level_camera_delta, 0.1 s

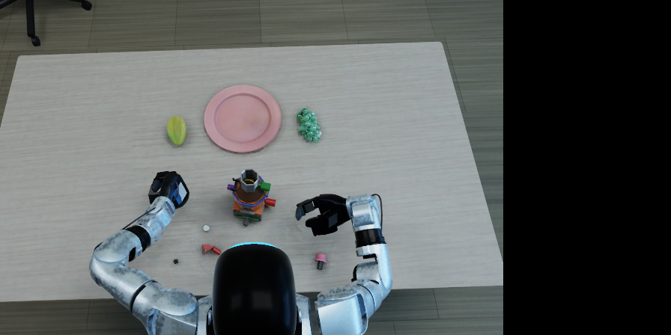R 111 895 234, -80 -55 -23, -58 64 49, 28, tips -52 65 119, -50 99 127, -62 41 42. L -274 998 338, -74 61 28, 63 49 60, 3, tips 4 84 127, 3 90 124, 45 43 58. Camera 1082, -1 92 38, 100 1 0

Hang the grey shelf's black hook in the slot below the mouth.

R500500500500500500507t500500500i500500500 L500493505502501500497t500500500i500500500m500500500
